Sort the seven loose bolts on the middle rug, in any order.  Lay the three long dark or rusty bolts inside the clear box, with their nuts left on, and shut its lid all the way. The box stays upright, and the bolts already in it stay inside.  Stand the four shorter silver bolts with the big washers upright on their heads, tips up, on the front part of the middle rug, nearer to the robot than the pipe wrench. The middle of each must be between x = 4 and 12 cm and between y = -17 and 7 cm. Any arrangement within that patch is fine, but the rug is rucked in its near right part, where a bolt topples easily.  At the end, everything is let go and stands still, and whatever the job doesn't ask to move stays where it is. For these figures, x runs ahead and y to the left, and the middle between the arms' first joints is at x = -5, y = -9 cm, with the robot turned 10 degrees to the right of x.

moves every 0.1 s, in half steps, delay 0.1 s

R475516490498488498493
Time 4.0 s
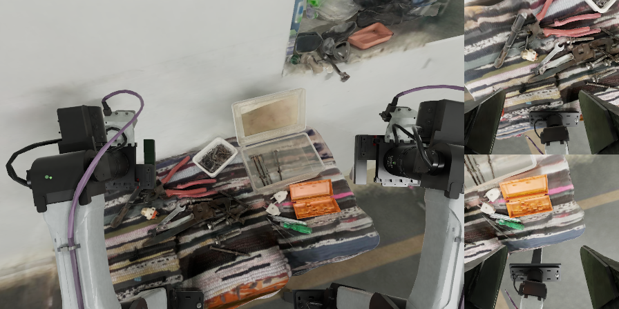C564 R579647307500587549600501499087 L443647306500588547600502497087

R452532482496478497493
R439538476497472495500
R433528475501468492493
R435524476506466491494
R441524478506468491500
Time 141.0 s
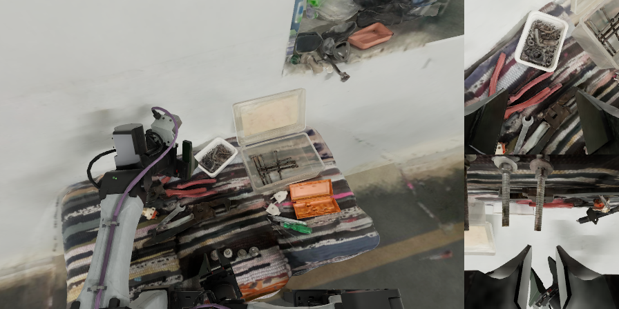C564 R486696268477574564406502465028 L467673331545561565588482456079

R500474500499500506500 L564524559531532481500
R500476500499500506500 L567518565536532479500
R500480500 L562512556533530481500
R500482500 L566518555533530481500
R500484500 L568516557534532479500
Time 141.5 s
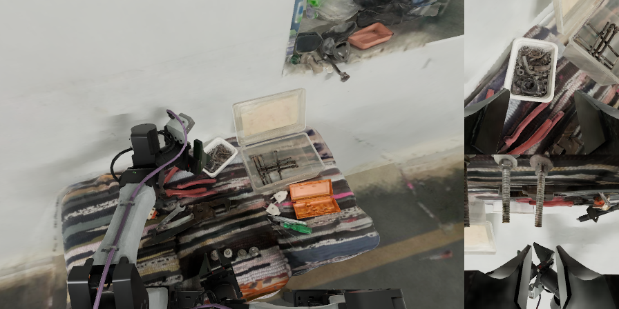C564 R487695268477574564406501465028 L476681341560548564579481441077

R500484500 L565514551532528479500
R498486500 L567520549530530478495
R498488500 L567518547530530478495
R498490500 L567516547532530479500
R498488500 L562512542527526482500
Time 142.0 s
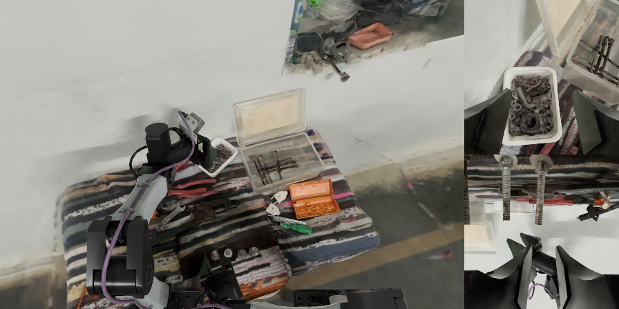C564 R487695268476573564406500465028 L485690351572533561568483429072

R498490500 L557498537525520486500
R498490500 L550486532522516487500
R498490500 L544478531522514489500
R498488500 L536480528518512491500
R498490500 L533486523515512492500
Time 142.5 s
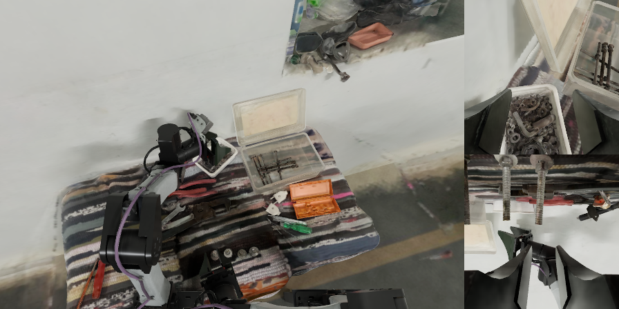C564 R487695268477573564406500465028 L492695356579524557561485422072

R498490500 L531490521511512492500
R498492500 L530494517511510494500
R498492500 L530496517509510493500
R498492500 L530496515509510493500
R498492500 L526492512509510493500
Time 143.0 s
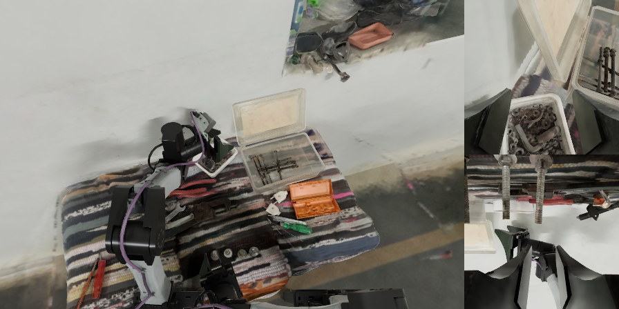C564 R487694268476573564406500465028 L495696359581520556559487420072

R498494500 L521490507507508495500
R500496500 L519488505507508495500
L517488505507508495500
L517488505507508495500
L517490505505506497500
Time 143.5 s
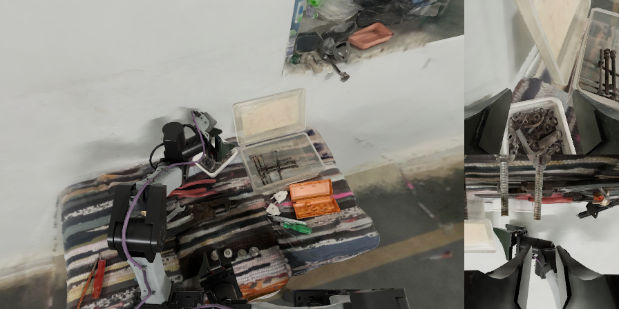C564 R486693268476573564406499465028 L496696360581519555558487419072

L517492505505506497500
L517492505505506497500
L517492505505506497500
L517492505505506497500
L517492505505506497500
L514494504505506497500
L508496501
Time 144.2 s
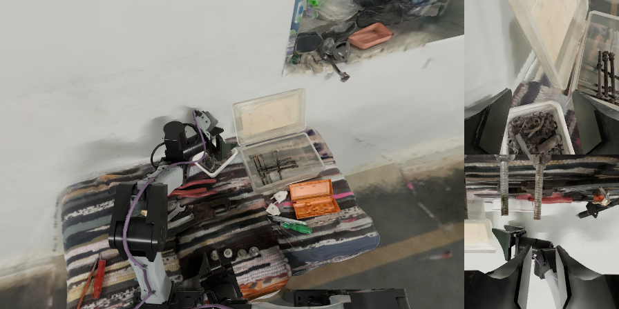C564 R486693268476573564406499465028 L497695361582517554556488418072

hold
hold
hold
hold
hold
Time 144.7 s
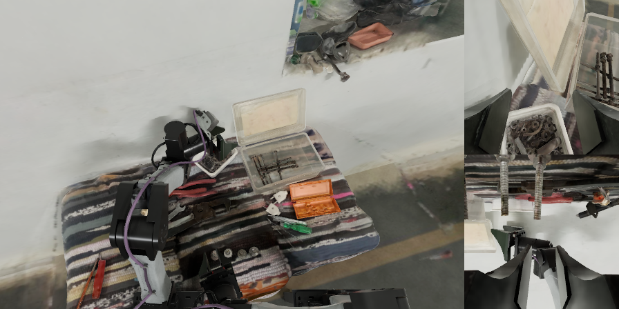C564 R486693268476573564406499465028 L498694361583516553555488417072

hold
hold
L517502507
L531500511
L539500512
L533502511
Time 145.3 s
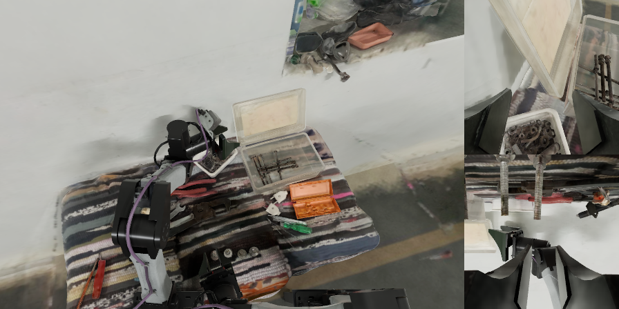C564 R486693268476573564406499465028 L501694361585516551553488416072

L520502515498492502500
L512504516498490502500
L509504518498490502500
L510506516498492502500
L512508514498492502500
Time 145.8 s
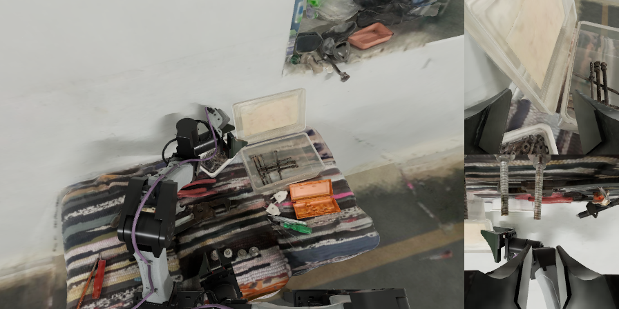C564 R486693268476573564406499465028 L507694362585515550552488415072

L510508514498492502500
L504506511498492502500
L498506510498492502500
L494504511498492502500
L494504509500492502500
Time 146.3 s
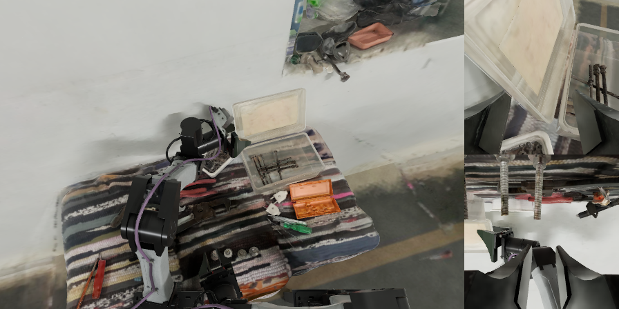C564 R486693268476573564406499465028 L509694363585515550552488415072

L494504509500492502500
L494506509498492502500
L494506509498492502500
L495506507498492502500
L494506509500492502500
L495506507500492502500
L495506507500492502500
L495506507500492502500
L495506507498492502500
L499484496503494509495
L503462484506496513495
L506442473509496520492
L506416464515498523495
L507406455520500527491
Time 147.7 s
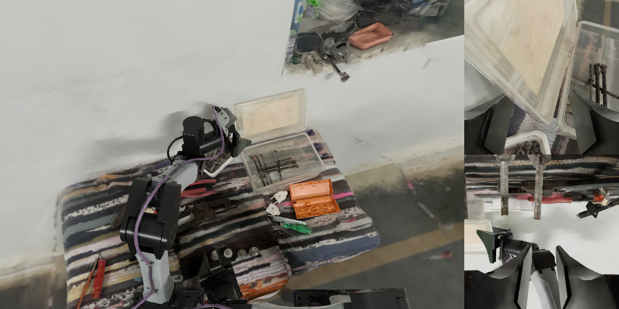C564 R486693268476573564406499465028 L510692361584519551553490416065

L509412445522502530494
L508438436525502534494
L505462428529502537500
L502490423535504538500
L498506423538504538500
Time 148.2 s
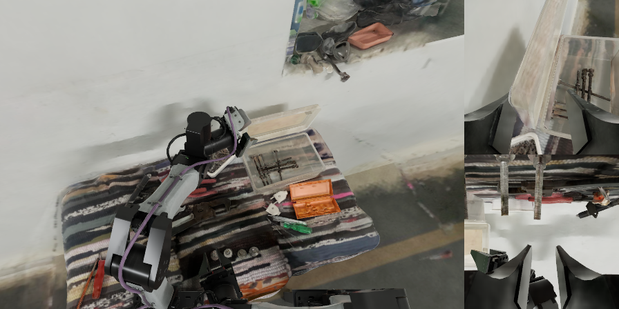C564 R486693268476573564406499465028 L515676352584522550548512413056

L498516425543504537500
L497518427547504538500
L497518431551504536500
L498514437556504533500
L496514447560504532500
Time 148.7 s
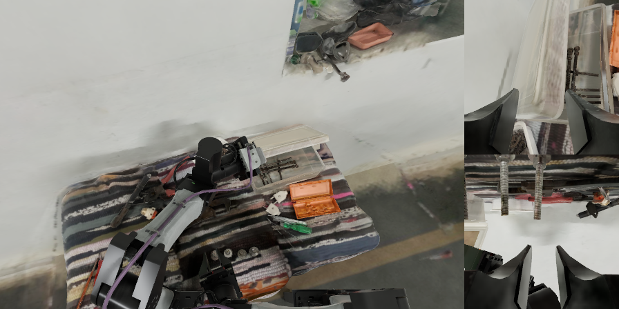C564 R486693268476573564406499465028 L519682336583529548535539415055

L495512457560504530500
L490498476551502522500
L484492485546500517500
L481488491542498515500
L482494487539498512500
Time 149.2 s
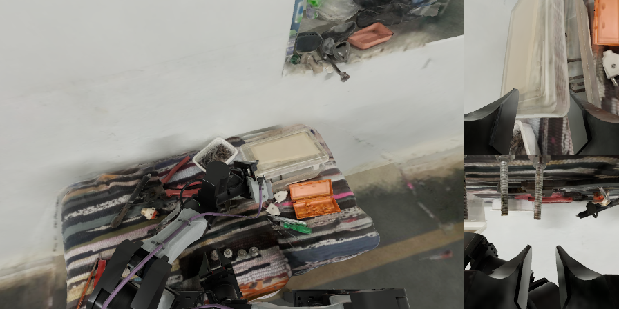C564 R486693268476573564406499465028 L521690327582531548522561424055

L484494487535498512500
L483490495527496508500
L480488501521494505500
L475492502518494503500
L473498502516494503500
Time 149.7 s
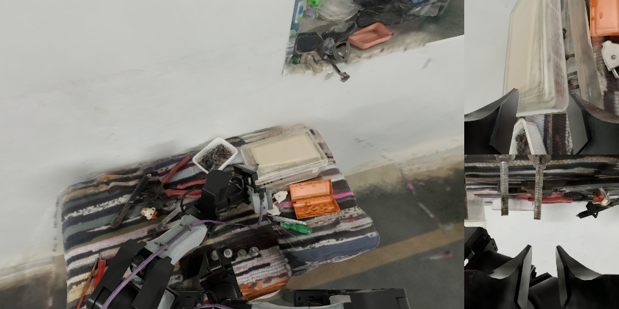C564 R486693268476573564406499465028 L521692325582529549517570430055

L471504504514494504500
L473504502512494504500
L475504502510494504500
L475506502507494505500
L477506502505494505500
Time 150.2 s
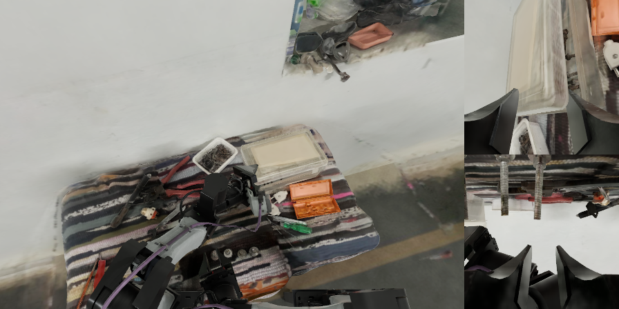C564 R486693268476573564406499465028 L520692324583527550517572433055

L477506502505494505500
L477506502505494505500
L477506502505494505500
L477506502505494505500
L477506502505494505500
L479504503504494503500
L485498504504494503500
L491494505
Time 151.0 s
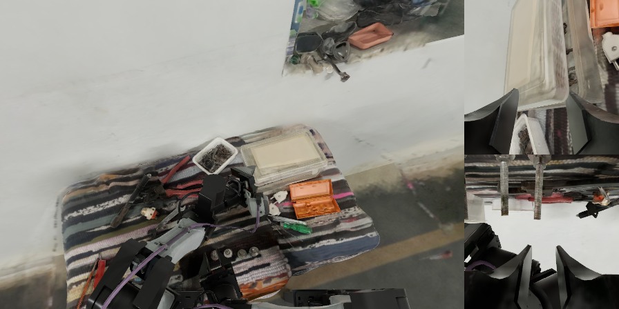C564 R486693268476573564406499465028 L518693324582528550516573433055

L493492503
L493492503
L493492503
L493492503
L493492503
L493492503
L493492503
L494494501
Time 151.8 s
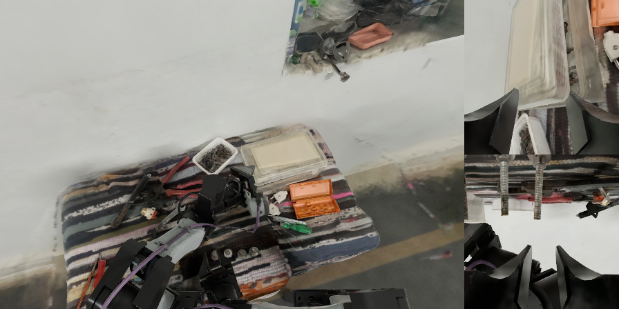C564 R486693268476573564406499465028 L518693324581528551516573434055

L496494501
L498496500
hold
hold
L485498496
L469498489
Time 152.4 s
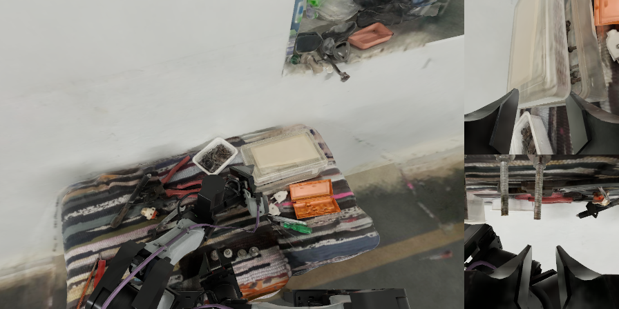C564 R486693268476573564406499465028 L517693325581527552517574435055

L456498485
L457500479
L456500471496510499500
L455500465494512499500
L471504465492514501500
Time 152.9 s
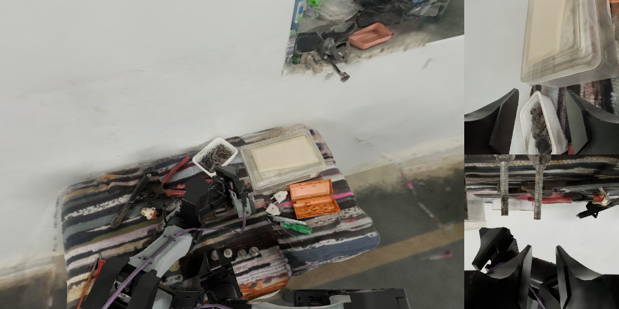C564 R486693268476573564406499465028 L506690325577525558521577439055

L464488460490516500500
L451476454488516500500
L462484460488514500500
L493502465486516500500
L519528471482518501500
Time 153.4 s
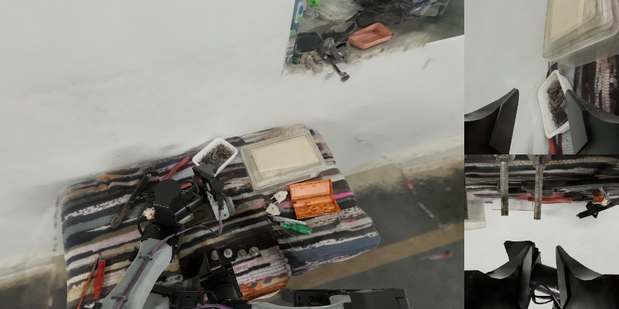C564 R486693268476573564406499465028 L493681322576522561523579443055

L522530477482516501500
L519522483486514500500
L519516485488512498500
L518514487490512498500
L518514487490512498500
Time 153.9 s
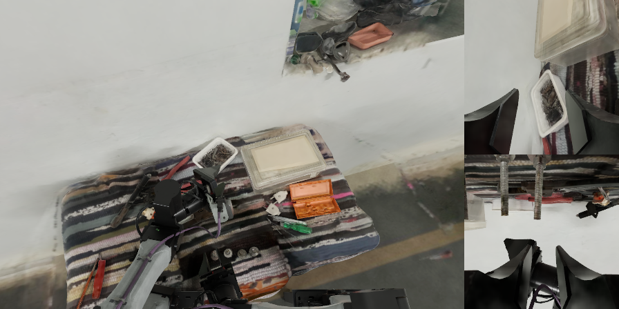C564 R486693268476573564406499465028 L493683320578525558520577440055

L518514487490512498500
L518514487490512498500
L518514487490512498500
L518514487490512498500
L516512490490510498500
L511510494492506499500
L509502497496504499500
L508496501
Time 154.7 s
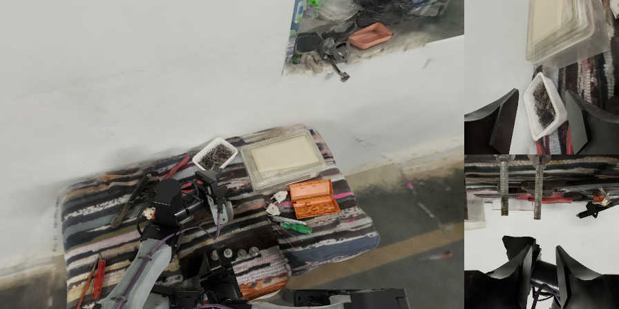C564 R486693268476573564406499465028 L494685319580527554519575436055

L508496501
L508496501
L508494501
L508496501
L508496501
L506496501
L506494501
L506496501
L506496501
L506494503
L506494503
L506494503
L506494503
L506494503
L506496503
L506498501
hold
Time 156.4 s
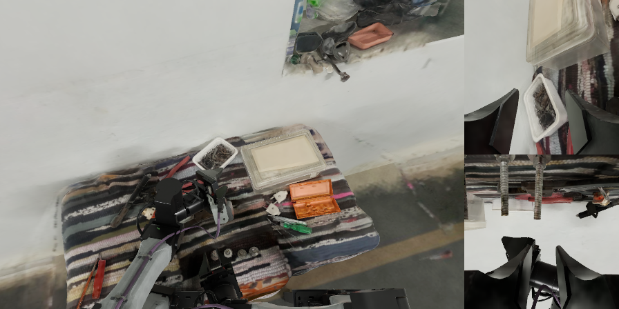C564 R486693268476573564406499465028 L495685319580527553518574436055

hold
hold
hold
hold
hold
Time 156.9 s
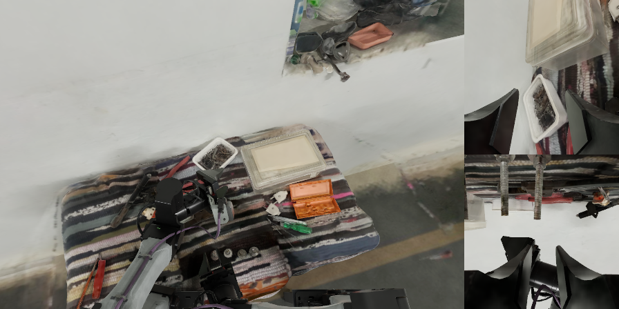C564 R486693268476573564406499465028 L495685319580527553518574436055

done
